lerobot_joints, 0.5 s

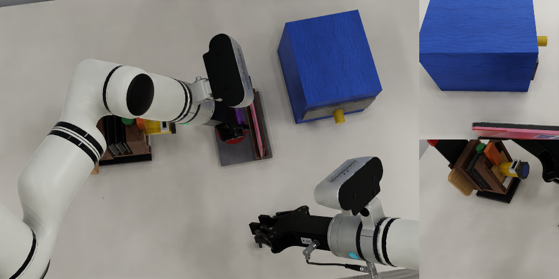R joints -3 92 -121 -120 -123 -55 191, 233 -67 131, 26 63 -73, 46 -74 -48, 16. L joints -70 -113 118 33 -80 -55 60, 421 -61 91, 10 -49 -87, -99 -7 -7, 36. Camera 168 24 921, 26 -4 -97, -14 -99 0
{"right_j1.pos": -2.5, "right_j2.pos": 92.5, "right_j3.pos": -121.3, "right_j4.pos": -119.6, "right_j5.pos": -123.1, "right_j6.pos": -54.7, "right_j7.pos": 190.6, "right_grip.pos": 27, "left_j1.pos": -69.8, "left_j2.pos": -113.4, "left_j3.pos": 118.0, "left_j4.pos": 33.3, "left_j5.pos": -79.8, "left_j6.pos": -55.0, "left_j7.pos": 60.3, "left_grip.pos": 60}

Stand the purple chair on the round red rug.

{"right_j1.pos": -2.5, "right_j2.pos": 92.5, "right_j3.pos": -121.3, "right_j4.pos": -119.6, "right_j5.pos": -123.1, "right_j6.pos": -54.7, "right_j7.pos": 190.6, "right_grip.pos": 26, "left_j1.pos": -70.4, "left_j2.pos": -116.9, "left_j3.pos": 116.1, "left_j4.pos": 25.0, "left_j5.pos": -81.8, "left_j6.pos": -52.1, "left_j7.pos": 67.8, "left_grip.pos": 33}
